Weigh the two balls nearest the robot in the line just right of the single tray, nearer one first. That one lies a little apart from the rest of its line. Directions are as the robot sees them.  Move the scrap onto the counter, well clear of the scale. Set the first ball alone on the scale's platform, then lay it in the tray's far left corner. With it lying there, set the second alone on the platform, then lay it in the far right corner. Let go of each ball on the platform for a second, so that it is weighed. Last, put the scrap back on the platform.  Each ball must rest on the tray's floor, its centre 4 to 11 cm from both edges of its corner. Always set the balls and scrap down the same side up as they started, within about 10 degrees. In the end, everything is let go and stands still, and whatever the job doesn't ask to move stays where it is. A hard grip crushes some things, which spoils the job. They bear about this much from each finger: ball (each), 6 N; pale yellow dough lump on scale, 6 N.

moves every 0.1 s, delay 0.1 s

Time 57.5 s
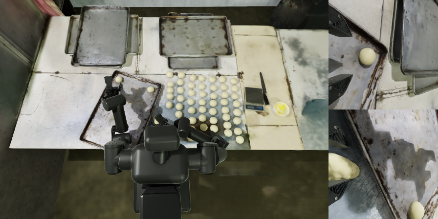C571 R487814338453573549573500569060e591767276 L409788403492568573599501511072e436771293

R500501501500500499495
R500500501500500500495
R500500501500500500495
R501501501500500500495
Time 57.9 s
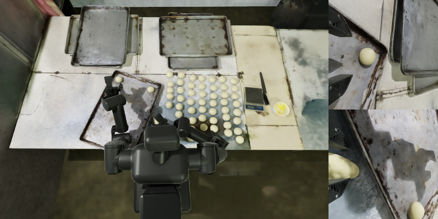C571 R487814339453573549573500569055e590767277 L409788403492568573599501511072e436771293

R500500500500500500495
R500500500500500500495
R500500500500500500495
R500500499500500500495
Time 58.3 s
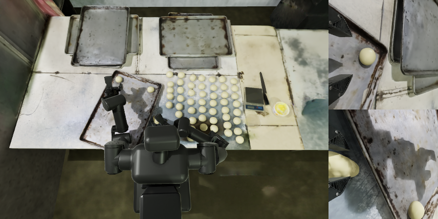C571 R487814339453573549573500569050e590767277 L409788403492568573599501511072e436771293

R500500500500500500495
R500500500500500500495
R500500499500500500495
R500500499500500500495
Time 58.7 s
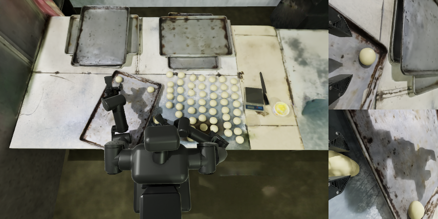C571 R487814339453573550573500569046e590767277 L409788403492568573599501511072e436771293

R500500499500500500495
R499500499500500500508
R501494500
R502488500
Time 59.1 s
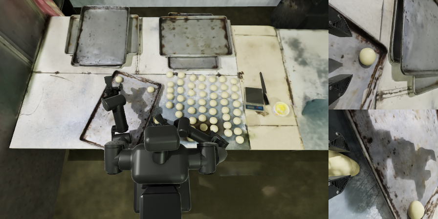C571 R487814339453573550573500569045e590767277 L409788403492568573599501511072e436771293

R503479503
R504473504
R504471506e493503501
R503473506e493503502
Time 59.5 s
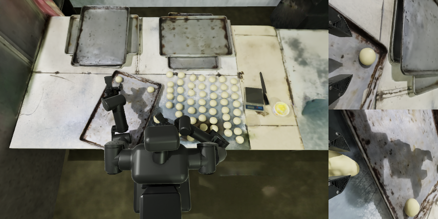C571 R489806338454574549572500569045e590767278 L409788403492568573599501511072e436771293

R501484503
R500493503
R500498502
R500498501
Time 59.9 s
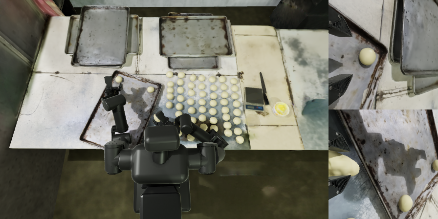C571 R490801339453574549573500569045e589768278 L409788403492568573599501511072e436771293

R500498501
R500498501
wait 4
R513499505500503500500
R526497510500507500500
R543496515500512500500
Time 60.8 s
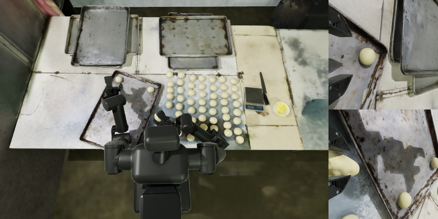C571 R493800341454573551575500567045e591767277 L409788403492568573599501511072e436771293

R551495517500514500500
R559496520500515499500
R562495521499516499500
R565495521500517499500e526483474
